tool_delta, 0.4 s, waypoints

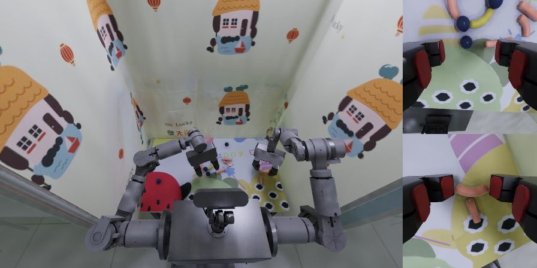R 461 1116 592, 15 99 3, 84 -10 -53, 52. L 47 1075 571, 20 98 6, 95 -21 25, 106. Camera 1162, 0 76 65, 100 0 0

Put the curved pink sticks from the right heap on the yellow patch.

R499499508500500500490 L500500501500500500499
